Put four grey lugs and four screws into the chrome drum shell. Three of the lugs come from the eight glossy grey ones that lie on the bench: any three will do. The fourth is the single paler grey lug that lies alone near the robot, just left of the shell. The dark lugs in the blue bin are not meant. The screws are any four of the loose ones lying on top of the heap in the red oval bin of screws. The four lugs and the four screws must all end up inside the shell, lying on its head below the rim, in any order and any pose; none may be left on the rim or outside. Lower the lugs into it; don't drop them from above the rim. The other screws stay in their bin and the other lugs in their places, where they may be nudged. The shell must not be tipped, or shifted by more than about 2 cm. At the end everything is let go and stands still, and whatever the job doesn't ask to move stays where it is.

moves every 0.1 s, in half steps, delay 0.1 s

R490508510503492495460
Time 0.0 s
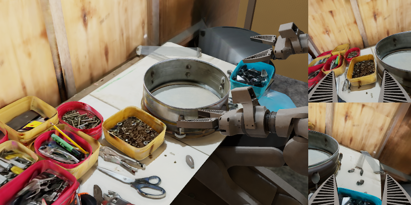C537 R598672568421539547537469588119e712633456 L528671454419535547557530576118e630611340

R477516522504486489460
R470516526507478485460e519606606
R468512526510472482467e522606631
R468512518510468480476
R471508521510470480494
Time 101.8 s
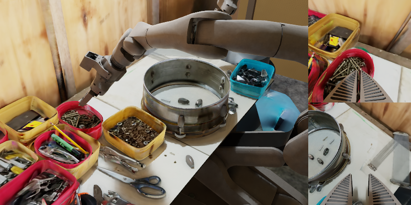C537 R561667589461592493483501599041e671580588 L436695501441580512521500598005e538581441

hold
hold
hold
hold
hold
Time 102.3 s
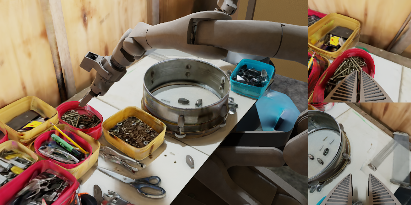C537 R561667589461592493483501599041e671580588 L436695501441580512521501598005e538580440

hold
L512468502
L522438503500504500500
L542408513502508500500
L560400516502510500500
L576404528502510500500
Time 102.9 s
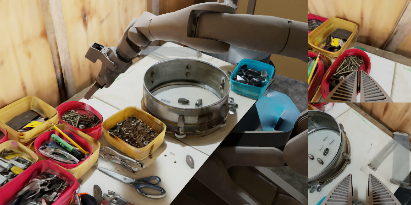C537 R561667589461592493483501599041e671580588 L443685501442581514526502597005e538572433

L583414532504512501500e510448441
L577438532504512501500e509464455
L563460523502508500500
L560466525502508500500
L543476519
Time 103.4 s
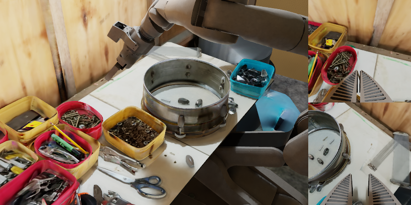C537 R561667589461592493483501599041e671580588 L464669509444580520536501593005e541560423

L545480521502504500500
L556484526502506500500e515468507
L567482532502508500500e518462510
L545478528502506502500
L546486526502506500500
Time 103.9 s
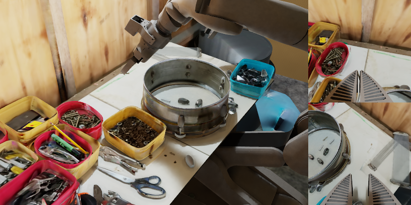C537 R561667589461592493483501599041e671580588 L476667513445580523541501591005e543555423

L558494526502506498500
L567496532502506500500e516474522
L546496524e519470526
L545496528502506500500
L557502532502506500500
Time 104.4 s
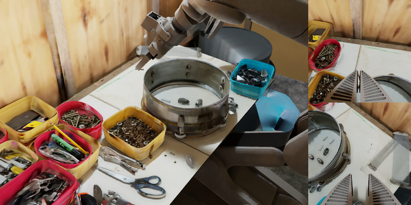C537 R561667589461592493483501599041e671580588 L489666519446580526545501589005e546551426

L568512535500506498500
L548510524
L545518521500502500500e513488535
L554524525500504500500e515490544
L564524536500506500500
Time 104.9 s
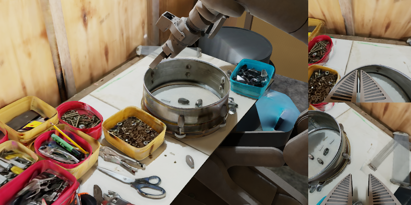C537 R561667589461592493483501599041e671580588 L503670526447580529549501587005e548550433

L544518525
L541530521
L544540525500502498500
L553550529e511516555
L537536520e515506546
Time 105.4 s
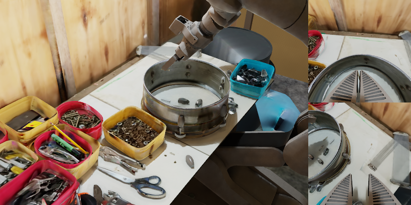C537 R561667589461592493483501599041e671580588 L513676533448580530551501586005e549552442

L530540521500502500500
L530554523
L536566526500502500500
L525546519
L515550515
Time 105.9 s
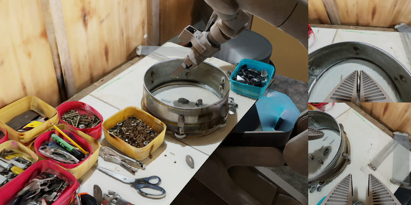C537 R561667589461592493483501599041e671580588 L522688538449580531553501585005e551559453

L509560518
L511570517500502500500
L509552514
L504544511
L498540512
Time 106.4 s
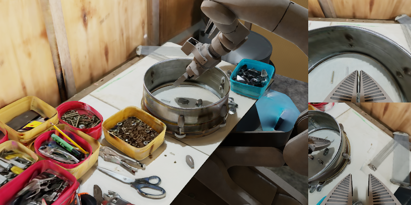C537 R561667589461592493483501599041e671580588 L524701541449580531554502584005e552568461

L496538507
L498530508
L499524506e509512516
L497518505e509508514
L497514505
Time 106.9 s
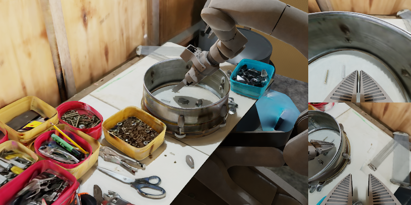C537 R561667589461592493483501599041e671580588 L524709543449580531554501584005e552574465

L497512504
L498512502
L497512504
L497512504
L497510504
